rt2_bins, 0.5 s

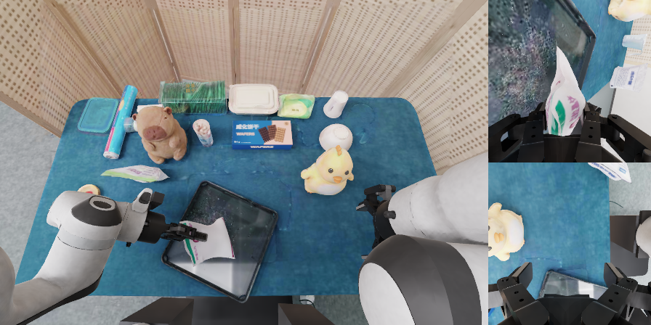R 319 -261 299, -4 -1 -100, -100 4 4, 85. L 302 106 97, -12 -81 -57, 7 -58 81, 35. Camera 276 -25 765, 36 2 -93, 5 -100 0

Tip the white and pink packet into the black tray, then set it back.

0 128 128 128 128 128 128 0 129 128 117 129 127 128 255
